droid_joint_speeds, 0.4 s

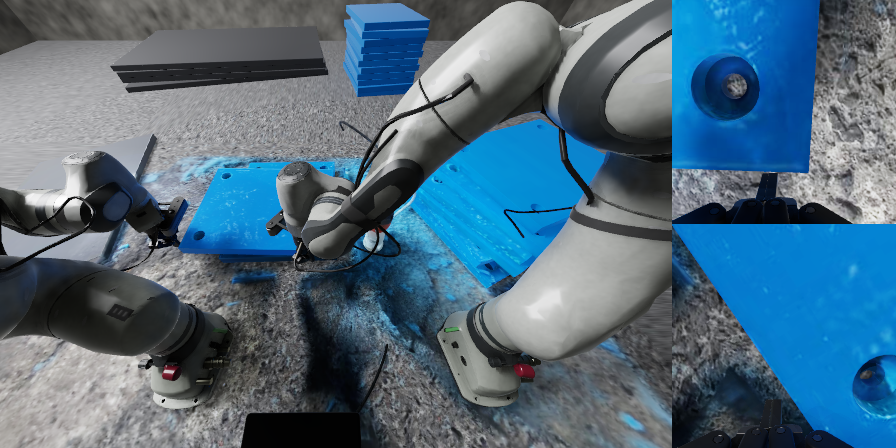R joints 22 20 41 -133 -20 145 21, 223 81 88, -2 0 -100, 82 -57 -1, 0. L joints -16 -18 54 -169 37 154 91, 279 540 85, -2 1 -100, -100 -2 2, 0. Camera -106 2 721, 59 0 -81, 0 -100 0

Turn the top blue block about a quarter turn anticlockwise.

[-0.03, -0.03, 0.00, -0.04, 0.01, 0.02, -0.03, 1.00, -0.01, -0.02, 0.00, -0.01, -0.01, -0.01, 0.04, 1.00]
